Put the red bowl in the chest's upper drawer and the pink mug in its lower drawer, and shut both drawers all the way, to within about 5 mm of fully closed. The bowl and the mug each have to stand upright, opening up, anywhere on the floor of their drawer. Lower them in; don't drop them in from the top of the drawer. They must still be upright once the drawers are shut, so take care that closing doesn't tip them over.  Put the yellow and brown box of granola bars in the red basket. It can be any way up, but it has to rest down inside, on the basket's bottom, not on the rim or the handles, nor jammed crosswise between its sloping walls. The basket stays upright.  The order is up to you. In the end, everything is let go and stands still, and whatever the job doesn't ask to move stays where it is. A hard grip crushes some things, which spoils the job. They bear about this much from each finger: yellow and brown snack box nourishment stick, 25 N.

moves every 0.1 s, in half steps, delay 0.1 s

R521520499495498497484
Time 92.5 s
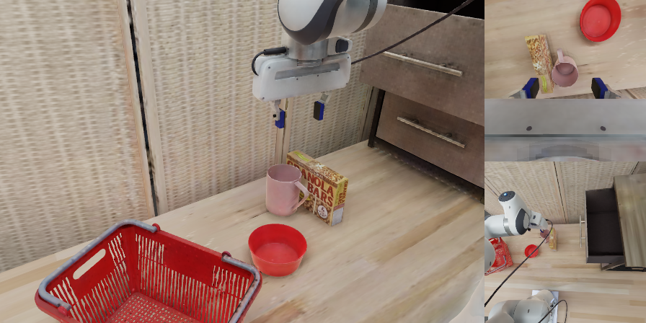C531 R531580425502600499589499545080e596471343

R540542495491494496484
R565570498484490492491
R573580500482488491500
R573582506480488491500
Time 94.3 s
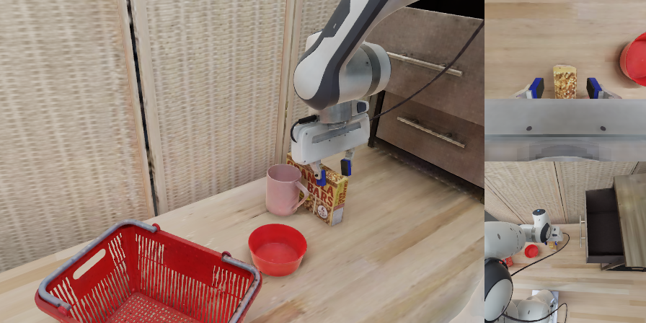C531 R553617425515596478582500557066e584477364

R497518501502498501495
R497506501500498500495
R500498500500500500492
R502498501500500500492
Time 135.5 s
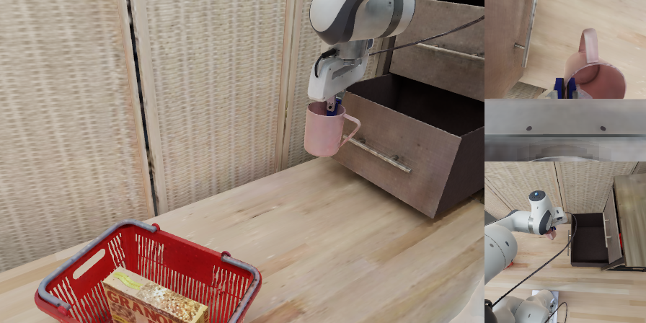C531 R553582446500600500557500582004e596472349

R568396530500450500497
R581406534498446499497
R599428543498444499497
R606442546498444499497
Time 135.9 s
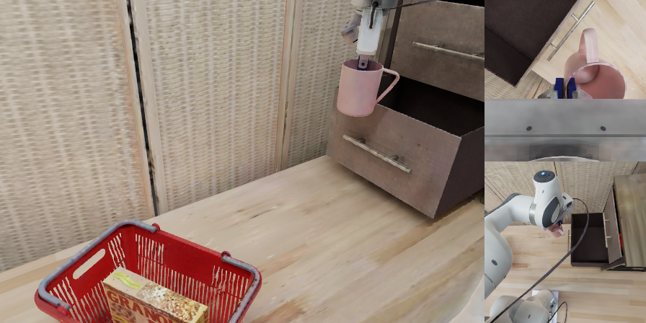C531 R568560452500600500521500598004e601471342

R612470549500448500497
R612486549498450499497
R594516540499460497497
R576534532498470499497
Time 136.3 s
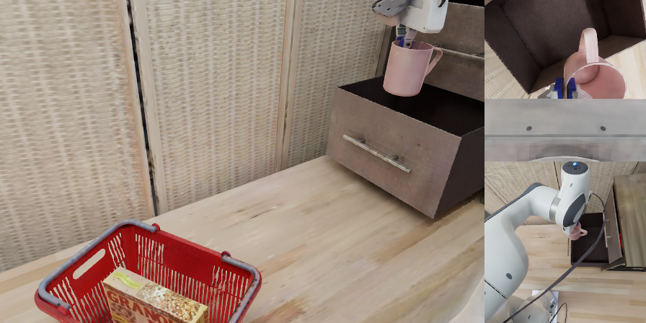C531 R590554461499600500483500599004e603471345

R551568518500478500497
R541590511502486501497
R528610502503492499497
R522614500501494498497
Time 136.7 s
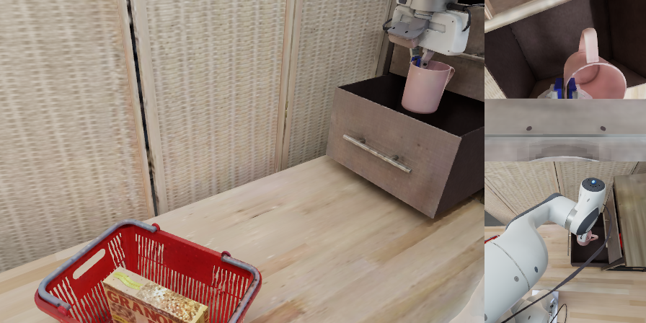C531 R602572464500600500469500595004e602473354

R513608502
R509598504
R503592504
R502592501
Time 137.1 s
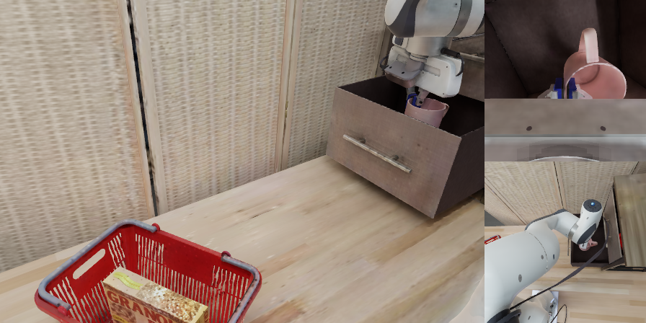C531 R604592464500600499467501594004e599475364

R501586503
R498576504
R500550504
R501534503
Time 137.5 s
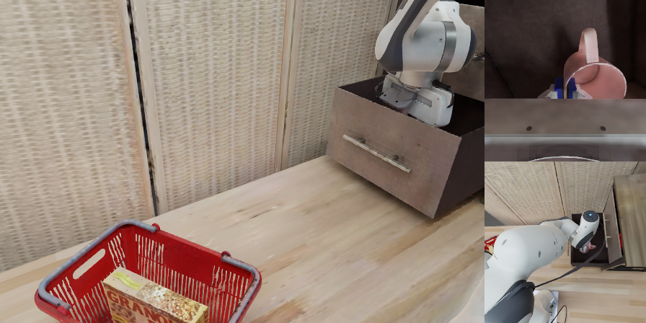C531 R604607464500600499467501594004e596479372

R501522503
R500522500
R500516500
R501506503
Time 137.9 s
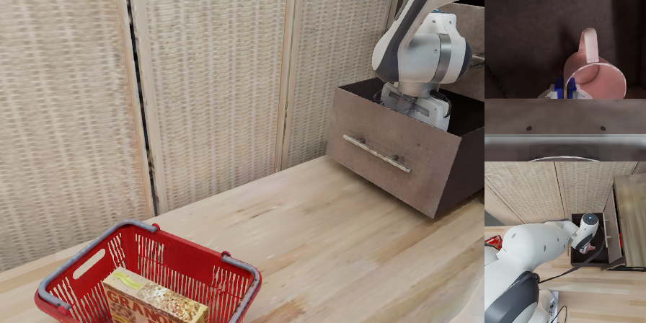C531 R604612464500600499467501594004e595481376

hold
hold
hold
hold
R500502500500500500523
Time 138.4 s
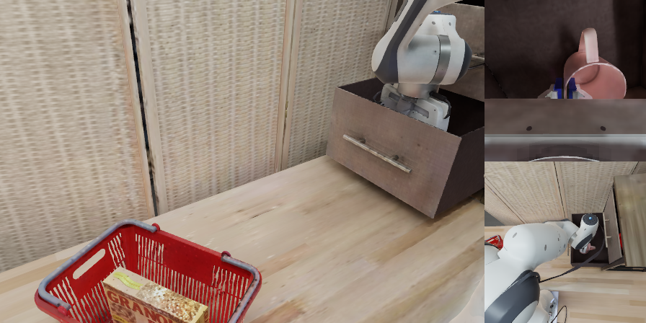C531 R604612464500600500467500594004e595481376

R500502500500500500523
R500502500500500500517
hold
hold
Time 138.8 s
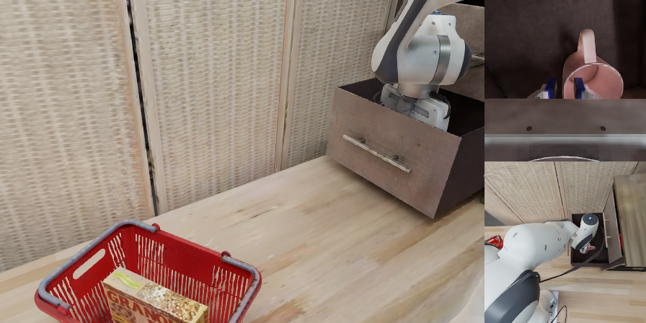C531 R604612464500600500467500594026e595481376

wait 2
R500472500
R500442500
R500406496
R501396494
